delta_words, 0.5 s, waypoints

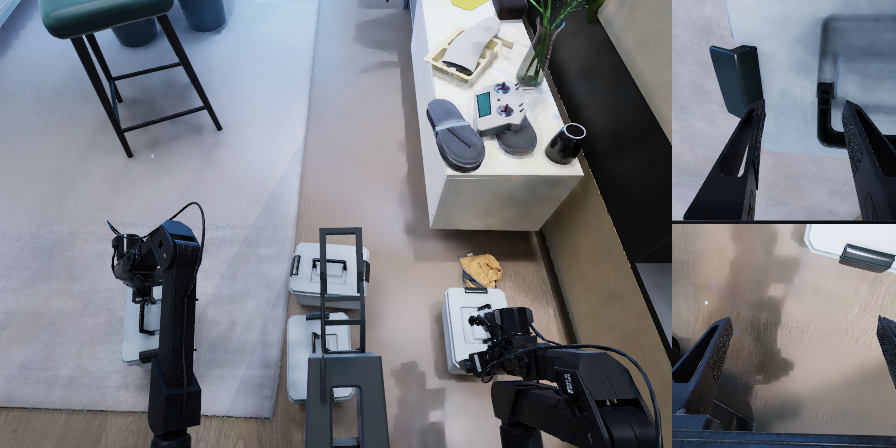R 317 949 229, -9 97 25, 99 5 16, 93. L -547 1093 461, -5 99 12, 15 12 -98, 43. Camera 1291, -1 85 53, 100 2 0

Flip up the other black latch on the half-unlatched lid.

R down 1 near 2 L right 36 down 1 near 93 tipnear 12 ccw 1 tipright 3 close 1
